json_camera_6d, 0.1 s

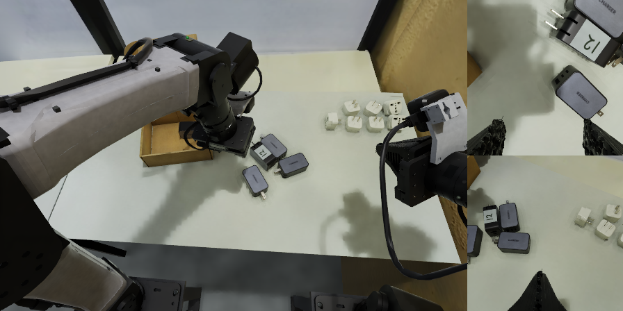R 237 -7 390, -28 -32 91, 91 -38 15, 0. L -3 -13 525, 20 41 89, 92 22 -31, 55. Camera 567, -5 -47 -88
{"right": {"position": [0.237, -0.007, 0.390], "rotation": [-0.293, -0.870, -0.396, 0.913, -0.378, 0.155], "gripper": 0.000}, "left": {"position": [-0.003, -0.013, 0.525], "rotation": [0.326, -0.884, 0.334, 0.923, 0.222, -0.314], "gripper": 0.055}}

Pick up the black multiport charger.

{"right": {"position": [0.237, -0.007, 0.390], "rotation": [-0.293, -0.870, -0.396, 0.913, -0.378, 0.154], "gripper": 0.000}, "left": {"position": [0.023, 0.007, 0.522], "rotation": [-0.106, -0.890, 0.443, 0.989, -0.139, -0.043], "gripper": 0.056}}
